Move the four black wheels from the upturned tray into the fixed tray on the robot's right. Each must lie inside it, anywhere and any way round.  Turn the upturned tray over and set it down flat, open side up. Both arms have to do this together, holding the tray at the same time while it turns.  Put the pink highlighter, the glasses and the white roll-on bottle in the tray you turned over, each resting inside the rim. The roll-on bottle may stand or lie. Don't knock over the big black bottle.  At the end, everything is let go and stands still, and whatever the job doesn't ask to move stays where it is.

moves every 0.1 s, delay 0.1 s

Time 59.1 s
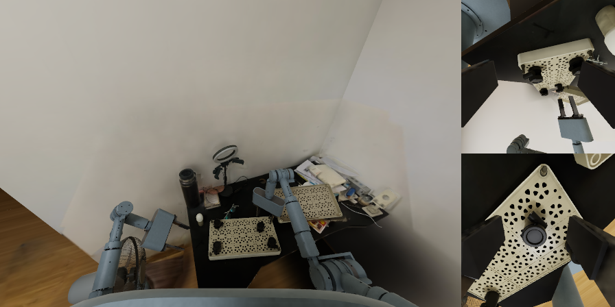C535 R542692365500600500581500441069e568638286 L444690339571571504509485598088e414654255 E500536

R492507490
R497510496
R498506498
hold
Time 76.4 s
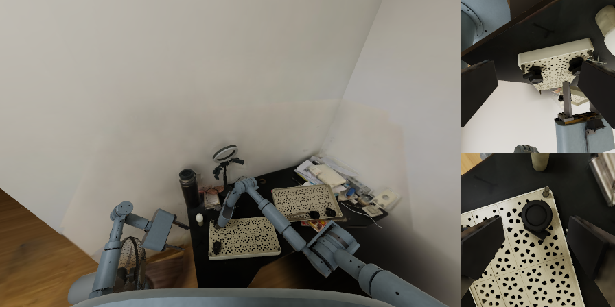C535 R483697366468594508523500597070e567631296 L444690339571571504509485598088e414654255 E500536

R492517502
R490523503
R492518501
R495512500
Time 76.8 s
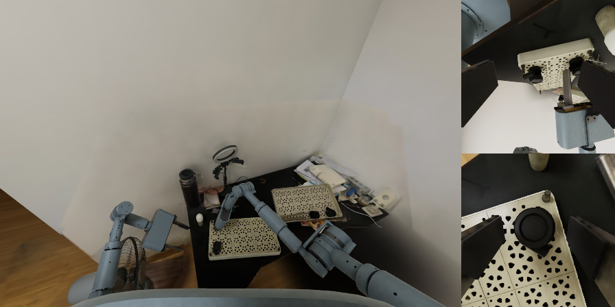C535 R479705367467594508524500597070e565630296 L444690339571571504509485598088e414654255 E500536

R498506500499500500460e501497504
R500501499499500500460e503498504
R501500501500500500460
R500500500500500500461
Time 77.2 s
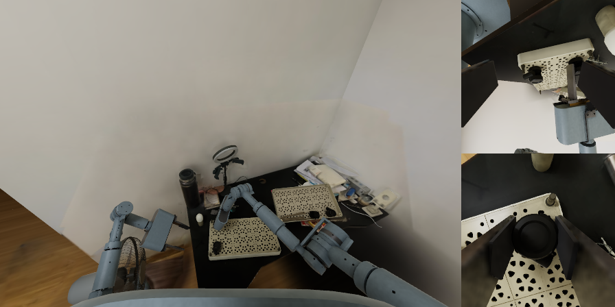C535 R478706366467594507523500597039e564629296 L444690339571571504509485598088e414654255 E500536

R500500500500500500461
R500500500500500500461
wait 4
R500492500
R500484500
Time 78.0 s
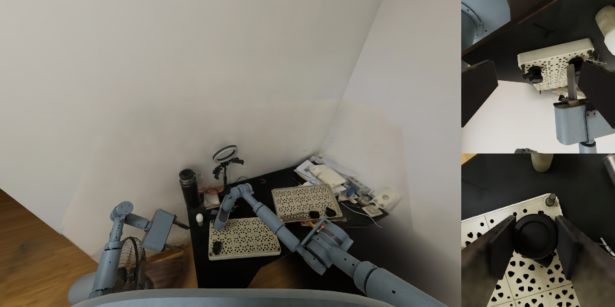C535 R478705366467594507523500597039e565629297 L444690339571571504509485598088e414654255 E500536

R509474502501502500490
R517466503501505500490
R532465505501509499490
R545465506502511499490
